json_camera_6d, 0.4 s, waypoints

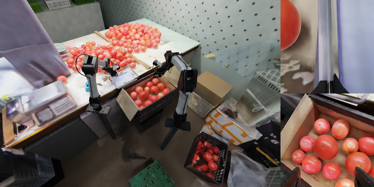R 133 -164 994, -64 43 64, 39 -54 75, 66. L -259 -206 1257, 47 25 85, 58 64 -51, 3. Camera 891, 0 -62 -78
{"right": {"position": [0.133, -0.164, 0.994], "rotation": [-0.665, -0.726, -0.176, 0.388, -0.537, 0.749], "gripper": 0.066}, "left": {"position": [-0.259, -0.206, 1.257], "rotation": [0.668, -0.729, -0.151, 0.578, 0.636, -0.511], "gripper": 0.003}}

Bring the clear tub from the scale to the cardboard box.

{"right": {"position": [0.133, -0.164, 0.994], "rotation": [-0.665, -0.726, -0.176, 0.388, -0.537, 0.749], "gripper": 0.066}, "left": {"position": [-0.259, -0.206, 1.256], "rotation": [0.677, -0.720, -0.155, 0.571, 0.646, -0.506], "gripper": 0.043}}
